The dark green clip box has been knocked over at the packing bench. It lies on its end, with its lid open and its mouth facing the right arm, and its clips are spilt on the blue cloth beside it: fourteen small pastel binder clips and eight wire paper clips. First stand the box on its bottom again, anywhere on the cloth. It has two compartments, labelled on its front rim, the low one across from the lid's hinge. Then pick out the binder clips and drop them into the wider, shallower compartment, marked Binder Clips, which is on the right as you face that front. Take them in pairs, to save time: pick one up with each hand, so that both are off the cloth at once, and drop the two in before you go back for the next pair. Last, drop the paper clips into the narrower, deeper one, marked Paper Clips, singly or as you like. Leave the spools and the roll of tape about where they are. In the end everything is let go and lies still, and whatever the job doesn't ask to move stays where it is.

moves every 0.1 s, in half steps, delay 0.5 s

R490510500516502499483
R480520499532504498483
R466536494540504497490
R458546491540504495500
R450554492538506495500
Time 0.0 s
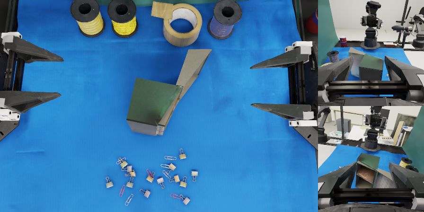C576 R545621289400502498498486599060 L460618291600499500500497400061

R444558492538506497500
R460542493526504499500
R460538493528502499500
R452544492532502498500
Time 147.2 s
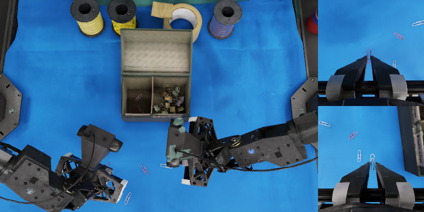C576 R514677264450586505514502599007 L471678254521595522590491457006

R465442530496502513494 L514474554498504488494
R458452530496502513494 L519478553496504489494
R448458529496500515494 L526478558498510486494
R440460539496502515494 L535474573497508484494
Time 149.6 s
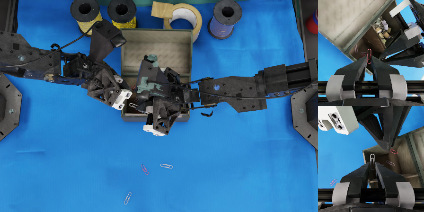C576 R490670290431572504520514597007 L486666299560580502559457432006

R496492501 L507496507
R496490501 L507496503
R496490499 L505496503
R496490499 L507496505
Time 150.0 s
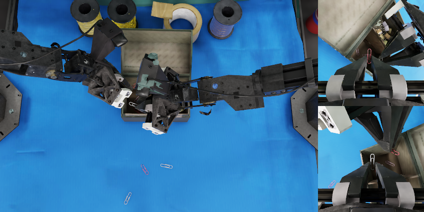C576 R489672291431572504522516596007 L487667300561579501556458429006

R496490499 L507496503
R496488501 L502498502
R496492501 L502496502
R496492501 L502498502
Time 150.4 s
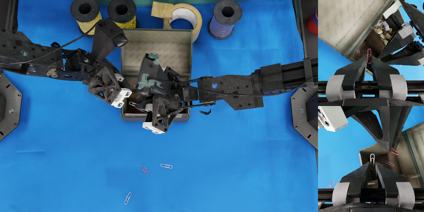C576 R489673291431572503522517596007 L487667301561579501555459428006

R496492501 L502496500
R498492500 L502496500
R498494500
R498494498
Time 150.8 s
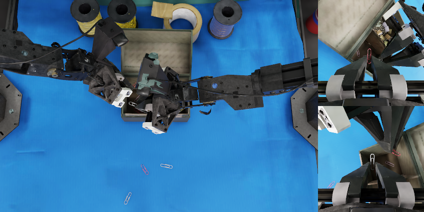C576 R489673291430572503522517596007 L487667301561579501555458428006

R498494500
R498494500
R498494500
R498494500
R498494500
R498496500
L502496502
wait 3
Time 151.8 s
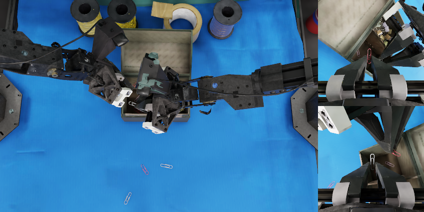C576 R489672291430571503521517596007 L487667301561579501555458428006

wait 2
R502498498500500500514 L498500498500500500515
R502496498500500500514 L497498496500500500515
R507490493502498498511 L492492487497494507512
R512484488501496496500 L488484478493490516500
R523484472503494491500 L479480451492488522500
R531486456505490491500 L472484430489486528500
R525496459503490493500 L480490445495494519500
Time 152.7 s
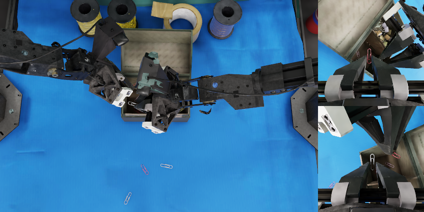C576 R489671292430571503521516596013 L487667301562579502555458428013

R531508454503492491500 L482496442497494517500
R538514453502492489500 L481498436495488519500
R540514448502490489500 L481500426493490519500
R540518440504490489500 L482508420494492521500
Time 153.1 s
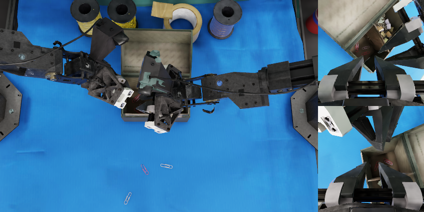C576 R491668291431573504520515597019 L485665297553585502566460437020

R542524438504492489500 L484514422494488523500
R542526436504490489500 L486516421496488523500
R541530434504488489500 L490518419496486523500
R540534436504490489500 L492522418496486525500
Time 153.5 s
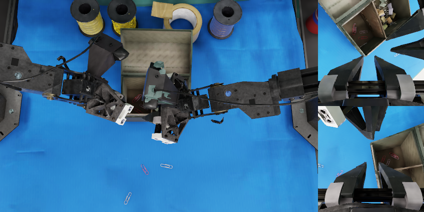C576 R495666284433574502516512598019 L481664287543590502576465445020

R538536439504490489500 L492522420498486523500
R533540444504490489500 L496524419498486523500
R530544448504490489500 L500528419496486525500
R527550457504490487500 L501526423498486525500
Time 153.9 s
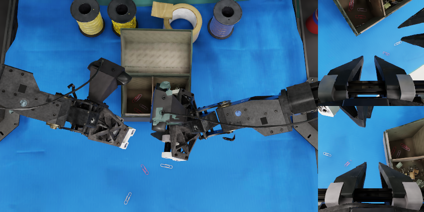C576 R500668274436577500512510599019 L479666273531595501584473454020

R528558463505490485500 L503530426498484525500
R524560465505490485500 L505534424499482527500
R521554470506490487500 L505532434500484522500
R518552475506488487500 L508534440500478514500
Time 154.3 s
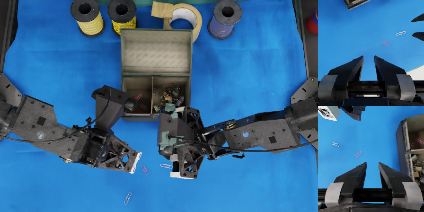C576 R504670264438579498508509599019 L479669260518598501592484464020

R514548477504488487500 L509536446499472506500
R511542482504492489500 L505528459500480502500
R507536484502492489500 L504526465500484500500
R509538484504488489500 L505524471500484500500
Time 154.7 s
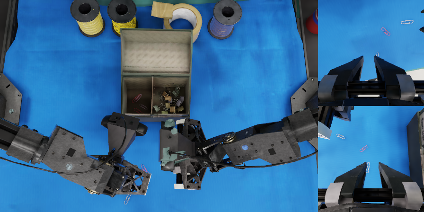C576 R506675259442581496504508600019 L481674247503600500597497474020

R510534488502490489500 L502520477500488500500
R508534490504492489500 L499518482
R507532493505492491500 L499518484
R507530495505492491500 L498512486
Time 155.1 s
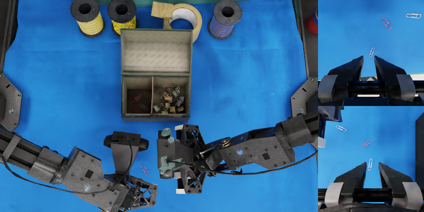C576 R507679256446584494499506600019 L483680240499600500599501489020

R507530495505490493500 L496510489
R507530495505490495500 L496514490
R506528497503494495500 L494510491
R506528499503494495500 L494510491
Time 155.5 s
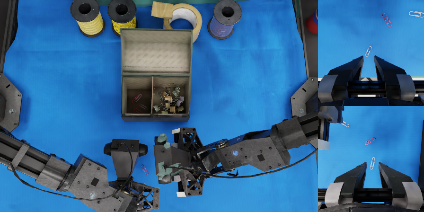C576 R508682254449586492493505600019 L484684237499600500600500496020

R506530499505494495500 L494512491
R508530499505494495500 L495514493
R508526499503496495500 L495508495
R506522501 L493504493
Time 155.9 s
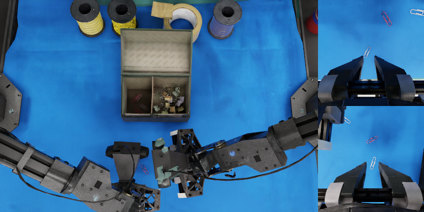C576 R508683254451587492488503599019 L485687236500600499600500496020

R508522501 L493500495
R506522499 L491500495
R506522499 L491500495
R506516501 L493498495
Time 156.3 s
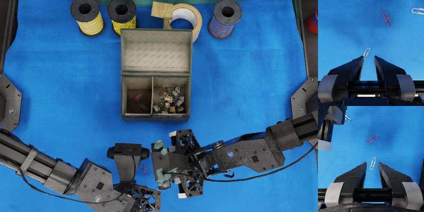C576 R508685254451587492485501599019 L485689235500600499600500496020

R504510499 L491500495
R504504499 L496498499
R504504499 L496500503
R504504499
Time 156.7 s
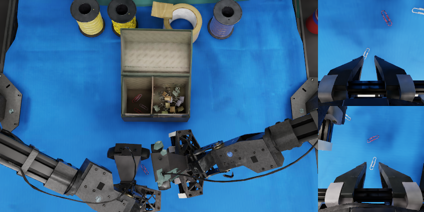C576 R508686254452587492485501599019 L485689235500600499600500496020

L496500503
hold
hold
hold
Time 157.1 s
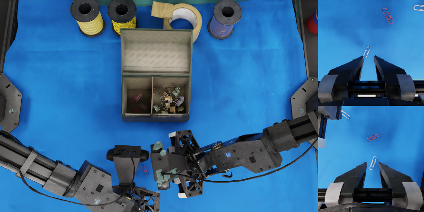C576 R508687254453588492485501599019 L484689234499600500600500495020

hold
hold
L502496500
L502496500
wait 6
L500502498500512502500
L495506497498524502500
L497508492496532503500
L496514490497534505500
L497520494499522504500
L499526496498510502500
L501528496
L500530498501502504500
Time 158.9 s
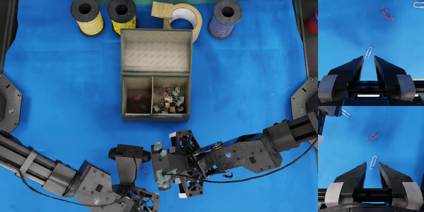C576 R508688254453588492485501599019 L484689234498600499599502486020

L498532500
L500528498
L502526498
L502520498
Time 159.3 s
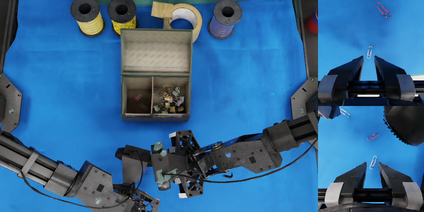C576 R508688254453588492485501599019 L483690234497600498597502475020

L502516498
L500514498
L500512498
L500512498
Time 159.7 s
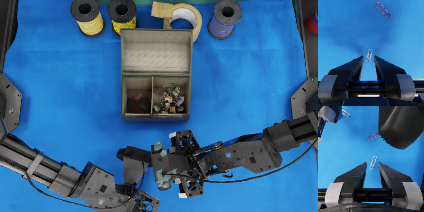C576 R508688254453588492485501599019 L483694234496600499597503475020

L500514498
L500508498
L502504498
L500506500
L500504500
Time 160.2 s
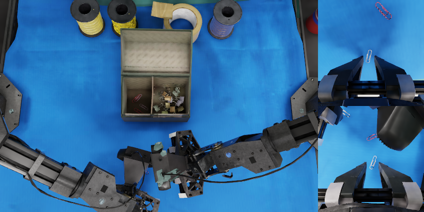C576 R508688254453588492485501599019 L483694233496600499597503475020

hold
L498504500
L496506503500500502480
L498502500500500500480
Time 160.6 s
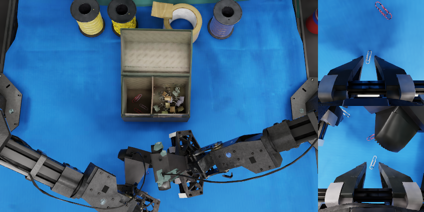C576 R508688254453588492485501599019 L484695233496600499597504474020

L496504503502500502491
L496504503502500502494
L496504503502500502494
L496502503500500502494
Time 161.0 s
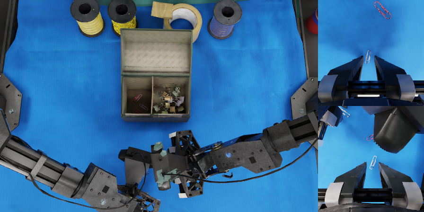C576 R508688254453588492485501599019 L484695233496600498597503474015

R508494501 L497486507502502498494
R514488500 L493468509501504494494
R522486500 L488444522501512484494
R524478500 L486424535502518475494
R518480499 L489432530502516475494
R516482501 L488438539502516477494
R516480501 L486440549502518477494
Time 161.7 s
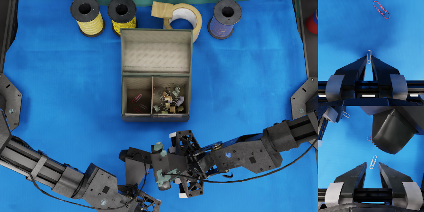C576 R509688254453588492484501599019 L484695233496600499596503474007

R520478501 L484434562504518475494
R514482500 L490452548503510483494
R502486500501500496500 L495460556503508483494
R490490502502500489500 L495462566505512481494
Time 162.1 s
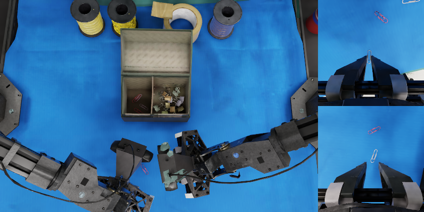C576 R512687254454588492484500599019 L482686238507600500594493465007

R480490501502500487500 L497454578506516477494
R482494503500502490500 L498466559505510483494
R483498507500504490500 L502472560505508483494
R483500509502504486500 L504476570507512483494
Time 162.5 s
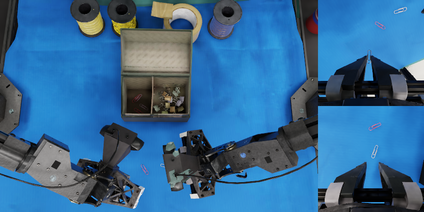C576 R515685254455589492484500599019 L480677246520598500588483455007

R481500509503502483500 L508472584508514478494
R483496507502502489500 L507482564505508485494
R485498507500502490500 L511486563506512487494
R485500507502502487500 L514492569508518490494
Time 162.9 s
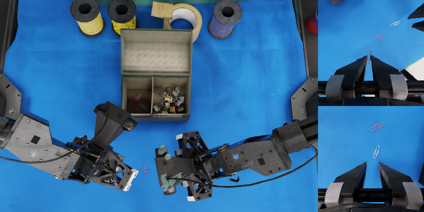C576 R514685252461592493483501599019 L480671256530596501582475449007

R483498507503502483500 L521490584510518490494
R487496508502502489500 L513494563507510493494
R487498508502502487500 L514500558507514495494
R487498506501502484500 L520506559510522498494
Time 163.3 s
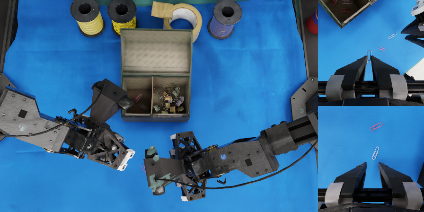C576 R512685253469595494483500599019 L481668267539592502575469442007

R487498508501502484500 L519508562510518500494
R487498508503506481500 L520514559510518500494
R487498508503506481500 L524512545512524498494
R489498508502506486500 L522510533510520498494
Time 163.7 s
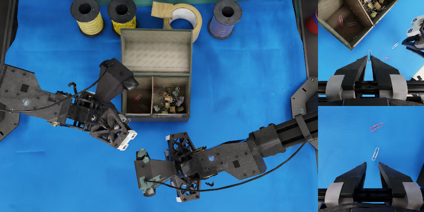C576 R511686253477597496483500599019 L484666278543590502566469432007

R489498506502516487500 L519506529510520496494
R487498508500526488500 L517508526512524498494
R489498508500524490500 L514506522510518496494
R491498508501528494500 L511508518512520498494
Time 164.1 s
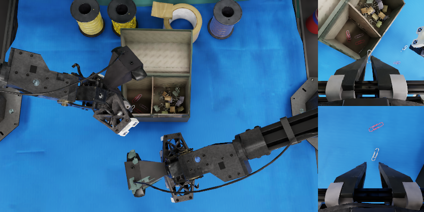C576 R511687253489599498484500599019 L486669287543590502556475421007

R491496508499532496500 L511506516514524498494
R491496506500524498500 L508504513510520498494
R491494506500520500500 L509506515508514499494
R491494508498518500500 L509508515506512499494
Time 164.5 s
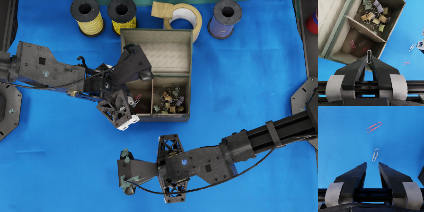C576 R510688253498600500492500600019 L488671292543590501543481412007

R491494508498518502500 L509510515508514497494
R491494508498514502500 L506506513506508497494
R493494507500510502500 L506502509
R492494510500506502500 L501502506
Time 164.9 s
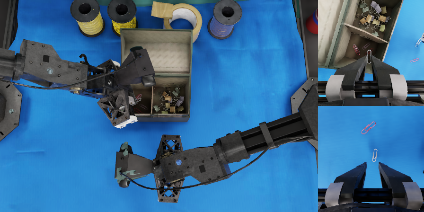C576 R510689253501600500508500600019 L489673293543590502529488405007

R493494507 L501502506
R493494507 L501500506
R491492508 L501502506
R493492507 L501500506
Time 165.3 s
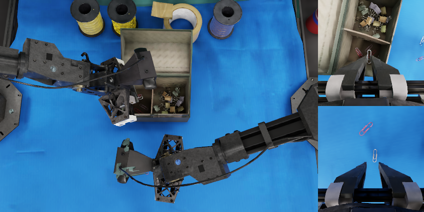C576 R510689253501600500515500599019 L490674295543590502523491403007

R497494505
R498496502
hold
R498496498
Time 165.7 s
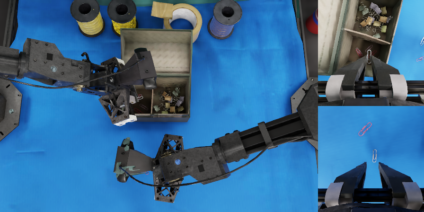C576 R510689253501600500516500599019 L490674295544590502523491403007

R498496498
hold
hold
hold
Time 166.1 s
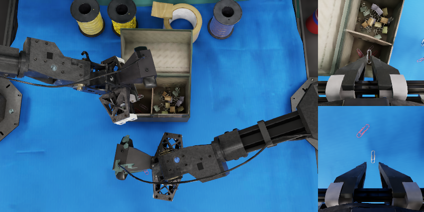C576 R509689254501600500517500599019 L490674296544590502523491403007

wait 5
R500504502
R501512506502500498500
R501520504
R503526504
R503530504
R505532503503500495500
R507534503503500493500
R507534503
R504532501
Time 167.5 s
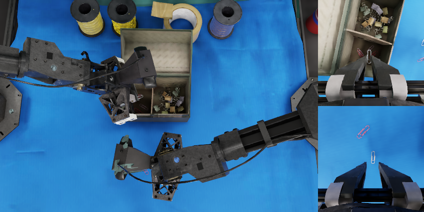C576 R509689254500600500517500599019 L490674296544590502523491403007

R502524500
R502518502
R504516499
R504516501
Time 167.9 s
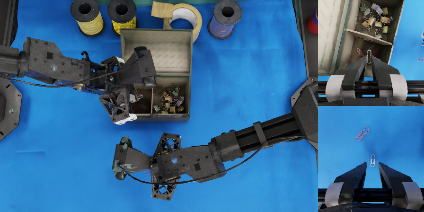C576 R509692254501600501517499599019 L490674296544590502523491403007

R504516501
R504516501
R504512501
R502508502
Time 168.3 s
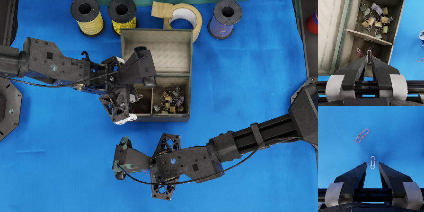C576 R508693254501600501517499599019 L490674296544590502523491403007

R502504500
hold
R502504500500500500480
R502504500500500500480
R504504501500500500492
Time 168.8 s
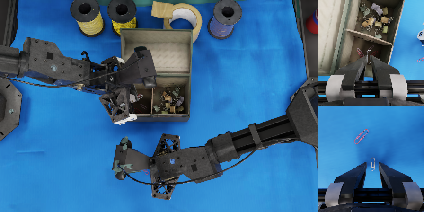C576 R509695254502600501517498599019 L490674296544590502523491403007

R504504501500500500494
R504504501502500498494
R504504501502500498494
R504500501500502502494 L500498498503506493494
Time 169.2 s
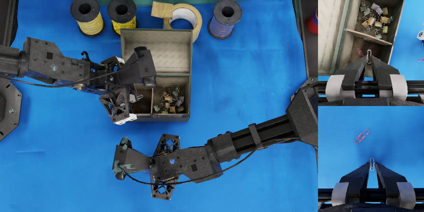C576 R508695254502600501517499599007 L490674296544590502523491403007

R502496502501504506494 L502494498506512489494
R502490502501512516494 L502488500511518480494
R501484504501520528494 L502484500514522473494
R497472509500522535494 L502484502518524473494
R495462507498522537494 L502484500520526474494
R494448511496520537494 L500486498513518483494
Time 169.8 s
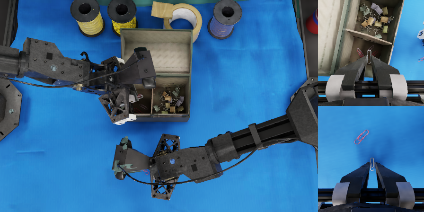C576 R508695254501600501518499598007 L490675296545589502521492403007

R490434510495520539494 L498486498507508491494
R485424521493518540494 L496488499
R483420533493518540494 L496490499
R486440527495512527494 L497494496
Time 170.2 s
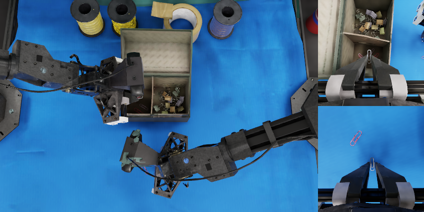C576 R508694256487599502531502595007 L490673296557582503506499400007

R486446537496510525494 L497494496
R484444547494512525494 L497492496
R480442548494512525494 L497494496
R479444556492514526494 L497494496
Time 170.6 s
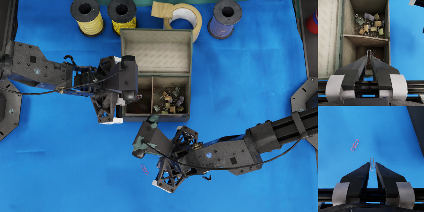C576 R506685259466594503543513589007 L490672296561580503500503400007

R478446563492514526494 L495496495
R476446563492512526494 L497494494
R475452567489516520494 L497496496
R476458571486518513494 L497498496
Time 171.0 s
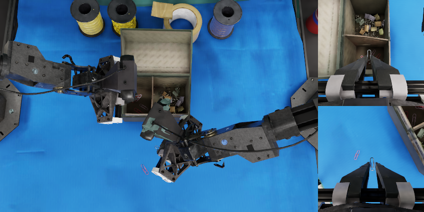C576 R503676265452588503547523585007 L490671296561579503501504400007

R478462573485518509494 L495496497
R472466574489514508494 L495496497
R473470568493508507494 L495496497
R476474551495504505494 L497498496
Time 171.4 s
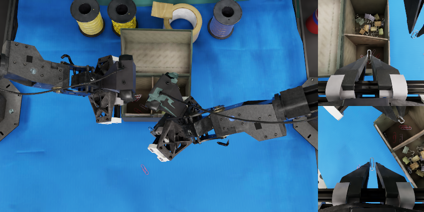C576 R499668276441581504551534579007 L489671296561579503501504400007

R481488542 L495498497
R484498535 L495496497
R487504529 L495498497
R488504526 L497498496
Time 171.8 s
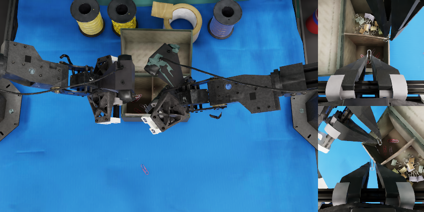C576 R496665289439579504557541571007 L489671295561579503501504400007

R489504520 L497500496
R489504518 L497498496
R490500512
R490500512
